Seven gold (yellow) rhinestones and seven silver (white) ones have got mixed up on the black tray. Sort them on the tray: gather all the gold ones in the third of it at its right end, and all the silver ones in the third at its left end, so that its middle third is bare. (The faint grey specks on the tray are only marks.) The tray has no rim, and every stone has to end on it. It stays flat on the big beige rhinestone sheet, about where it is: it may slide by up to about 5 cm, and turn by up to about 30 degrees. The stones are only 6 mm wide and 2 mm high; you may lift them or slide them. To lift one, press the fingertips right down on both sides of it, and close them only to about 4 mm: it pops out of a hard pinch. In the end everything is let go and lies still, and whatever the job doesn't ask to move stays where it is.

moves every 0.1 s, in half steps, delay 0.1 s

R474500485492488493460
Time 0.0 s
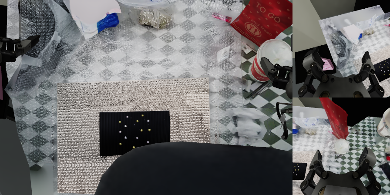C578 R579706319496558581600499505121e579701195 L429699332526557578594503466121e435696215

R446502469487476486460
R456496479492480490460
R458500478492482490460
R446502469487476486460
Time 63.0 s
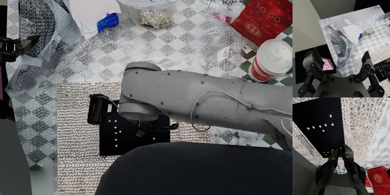C578 R499750290499600498508502600004e568651271 L429699332526557578594503466121e435696215

R499494504
R499496504
hold
hold
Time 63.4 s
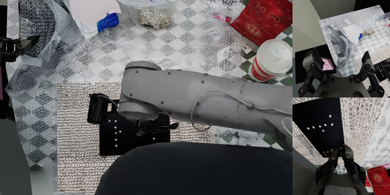C578 R499749290499600499509501600004e568651271 L429699332526557578594503466121e435696215

hold
R510498498
R521498495
R535502492
R547506490
R543512491
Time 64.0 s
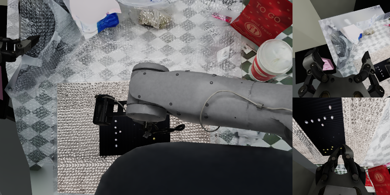C578 R505749289499600499509501600004e573650271 L429699332526557578594503466121e435696215

R535514492
R520514496
R508512498
R502508498500500500509
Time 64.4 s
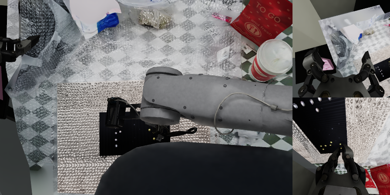C578 R509751288499600499509501600004e577650271 L429699332526557578594503466121e435696215

R502504498500500500509
R502490498500500500507
R502478498
R516446497
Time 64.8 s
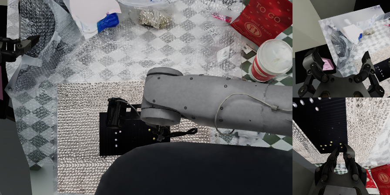C578 R509750288499600499509501600013e578649271 L429699332526557578594503466121e435696215

R534422495
R548414496500500500540
R554416494500500500540
R562422493502500500540
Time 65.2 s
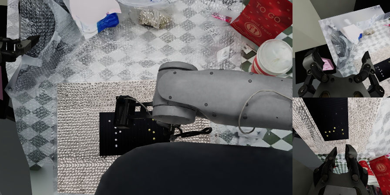C578 R518734286499600498509502600045e589640270 L429699332526557578594503466121e435696215

R568426491502500500540
R576434490500500500540
R577438489500500502540
R576450490502502502532e569448460
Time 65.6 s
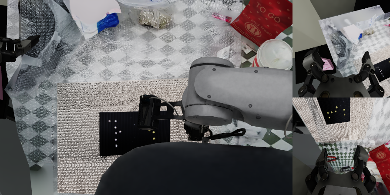C578 R530722284499600498509502600094e601632266 L429699332526557578594503466121e435696215

R566462492502502500519e555452463
R560470493500500498507
R536482494
R530490496
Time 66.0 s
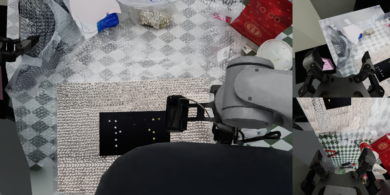C578 R542715282499600499509502600119e612625259 L429699332526557578594503466121e435696215

R529492492e519474482
R529490494e517468482
R526490496
R522492497
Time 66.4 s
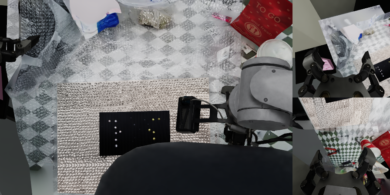C578 R547712281499600498509502600119e616621255 L429699332526557578594503466121e435696215

R517496494
R515496495
R514496497e504478491
R514496497e502476491
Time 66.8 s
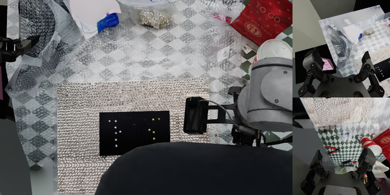C578 R550711281499600498510502600119e618620253 L429699332526557578594503466121e435696215

R514496497
R507500496
R503502497
hold
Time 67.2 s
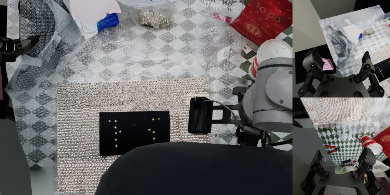C578 R552711280499600499510502600119e619617252 L429699332526557578594503466121e435696215

hold
hold
hold
hold
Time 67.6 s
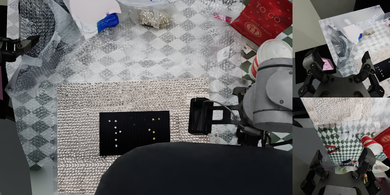C578 R552711280499600498509502600119e619617252 L429699332526557578594503466121e435696215

hold
hold
hold
hold
